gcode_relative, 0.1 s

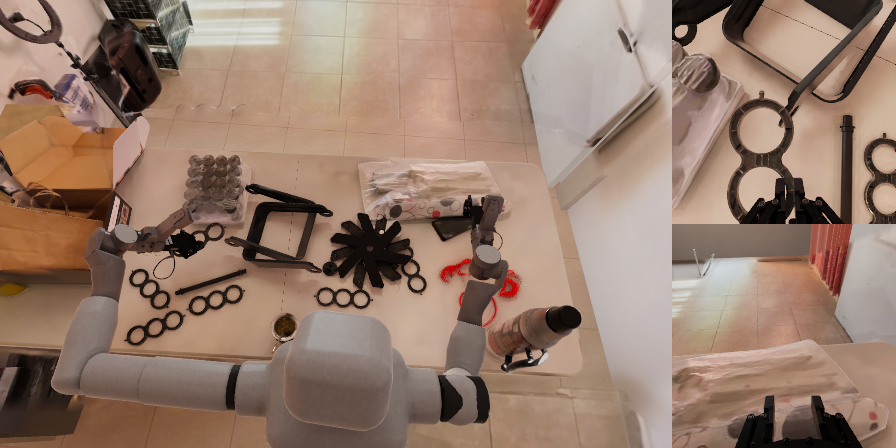R 593 -421 155, 94 -10 -31, -11 -99 0, 35. L 410 451 124, 28 -51 -81, -88 -48 0, 7. Camera -19 -2 1242, 42 2 -91, 5 -100 0

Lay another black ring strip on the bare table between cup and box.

T1 G91 G1 X0.0 Y0.0 Z0.0 A0.0 B0.0 C0.0 S35.9
T2 G91 G1 X2.9 Y21.1 Z-17.9 A0.8 B0.6 C2.2 S0.0
